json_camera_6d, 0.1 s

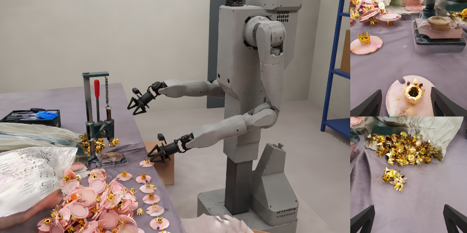R -259 -36 2212, -75 64 -15, -49 -38 78, 81. L -128 217 1933, -92 38 -12, -26 -33 91, 56. Base. Camera 906, 0 -94 -34
{"right": {"position": [-0.259, -0.036, 2.212], "rotation": [-0.444, -0.662, -0.603, -0.490, -0.384, 0.782], "gripper": 0.081}, "left": {"position": [-0.128, 0.217, 1.933], "rotation": [-0.305, -0.862, -0.405, -0.262, -0.333, 0.906], "gripper": 0.056}, "base": [0.000, 0.000, 0.000]}

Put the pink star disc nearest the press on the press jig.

{"right": {"position": [-0.267, -0.059, 2.192], "rotation": [-0.397, -0.678, -0.619, -0.540, -0.372, 0.755], "gripper": 0.081}, "left": {"position": [-0.133, 0.223, 1.930], "rotation": [-0.309, -0.863, -0.400, -0.263, -0.327, 0.908], "gripper": 0.047}, "base": [0.000, 0.000, 0.000]}
